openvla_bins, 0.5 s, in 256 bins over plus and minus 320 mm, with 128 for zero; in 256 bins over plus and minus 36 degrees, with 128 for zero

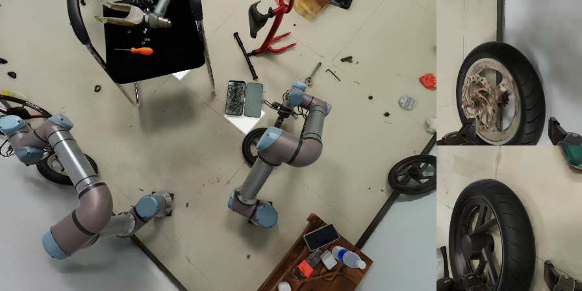R 356 -96 1328, -32 78 54, 35 -43 83, 72. L -867 69 1054, -23 49 84, -62 59 -52, 88. Camera 1334, -4 -21 -98

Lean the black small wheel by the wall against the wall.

125 129 129 128 128 128 209 128 128 128 128 128 128 255
